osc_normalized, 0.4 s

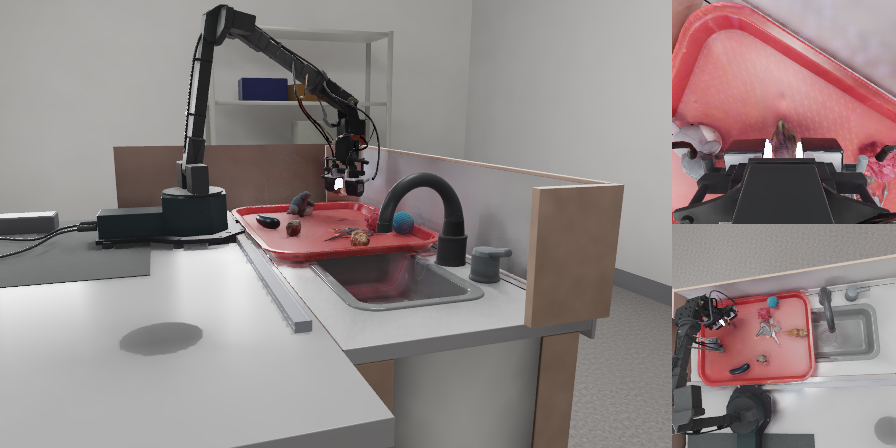R 295 68 71, 0 0 -100, 54 -84 0, 20. Camera -30 -948 221, 28 94 -20, 96 -29 1

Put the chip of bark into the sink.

[-0.021, -0.090, 0.030, 0.001, 0.003, 0.002, 1.00]
